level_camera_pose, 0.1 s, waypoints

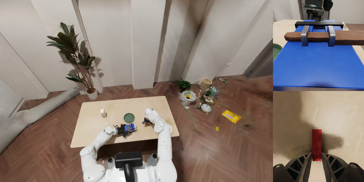R 113 1243 649, -8 99 10, -76 0 -64, 15. L -77 1236 553, 90 36 26, 27 0 -96, 65. Camera 1257, 0 73 68, 100 0 0
R528811412492599510424500436015 L481809388590536526527500404065

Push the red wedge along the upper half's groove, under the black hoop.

R527807411494599511419501442000 L481809388590536525527500404023
